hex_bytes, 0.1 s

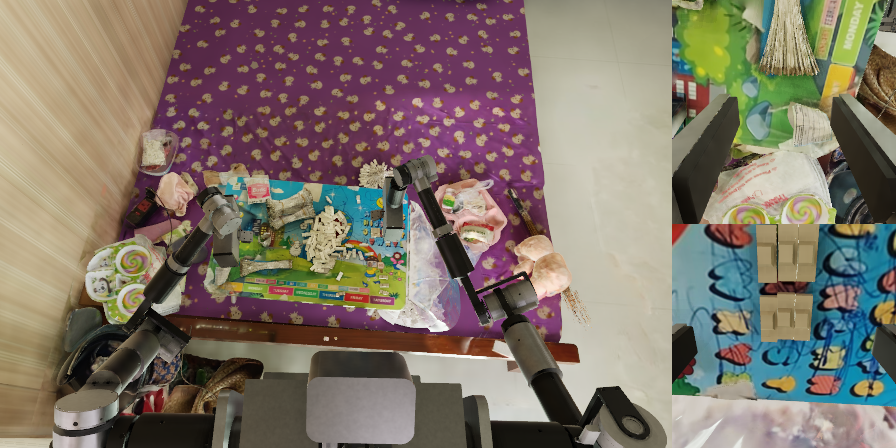R 163 1247 549, 0 100 0, 2 0 100, 73. L -248 1152 442, 1 100 0, 7 0 -100, 36. Camera 1293, 1 91 41, 100 -1 0

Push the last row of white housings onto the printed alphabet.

81175F8168057FF80A2108008008008008008008FF
